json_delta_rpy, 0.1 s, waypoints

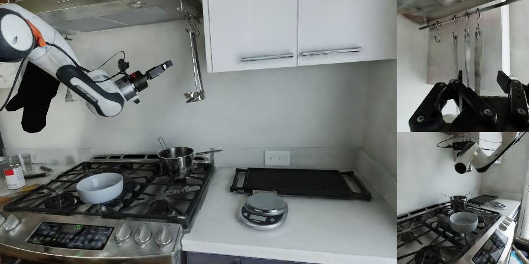R 771 144 574, 75 -51 42, -57 -82 2, 64. Camera 5 -628 545, 74 63 -23, 63 -77 -8

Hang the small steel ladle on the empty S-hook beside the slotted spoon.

{"arm": {"position": {"x": -40.9, "y": -0.7, "z": -6.4}, "rotation": {"roll": 1.3, "pitch": 0.4, "yaw": -1.0}, "grip": 0.99}}
